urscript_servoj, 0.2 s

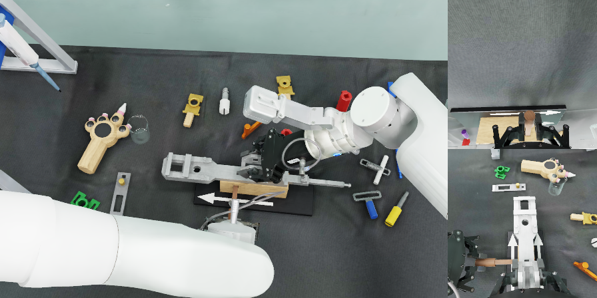R joints 77 15 -100 -47 54 9 55, 539 33 108, 1 71 -70, 100 -3 -2, 27. L joints -92 21 123 -101 31 7 -57, 450 56 51, 47 1 -88, 3 100 3, 14. Camera 141 45 955, 45 4 -89, 8 -100 0
servoj([1.3472, 0.2675, -1.7419, -0.8139, 0.9428, 0.1607, 0.9621]) # right
rq_move(159) # right
servoj([-1.6068, 0.3596, 2.1527, -1.7587, 0.5496, 0.1137, -0.9991]) # left
rq_move(204) # left

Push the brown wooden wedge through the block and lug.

rq_move(207) # right
servoj([-1.6048, 0.3551, 2.1507, -1.7340, 0.5485, 0.0998, -0.9882]) # left
rq_move(255) # left
